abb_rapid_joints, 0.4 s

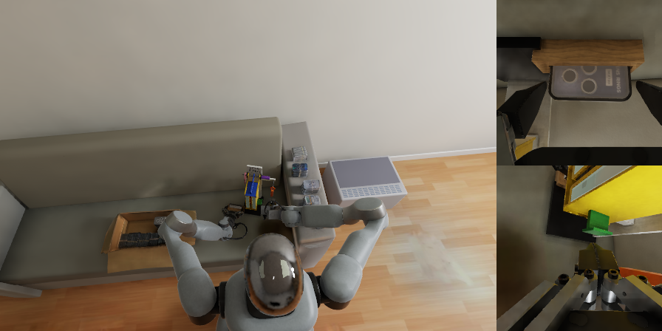R joints 14 46 -87 104 36 -33 9, 516 -71 173, 57 31 -76, 82 -11 57, 0. L joints -8 -67 109 -76 69 26 27, 587 110 45, 76 -22 -62, 27 96 -2, 93. Camera -102 50 1534, 56 -3 -83, -9 -100 -3
T_ROB_R: MoveAbsJ [13.8,46.4,-86.5,103.8,36.2,-33.4,9.0], vmax, fine, tool0;
T_ROB_R: g_MoveTo 0.0;
T_ROB_L: MoveAbsJ [-8.1,-67.0,108.6,-75.8,69.4,25.8,26.8], vmax, fine, tool0;
T_ROB_L: g_MoveTo 93.1;

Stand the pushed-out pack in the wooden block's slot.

T_ROB_L: MoveAbsJ [-8.2,-66.9,108.6,-75.8,69.6,26.2,26.8], vmax, fine, tool0;
T_ROB_L: g_MoveTo 92.9;
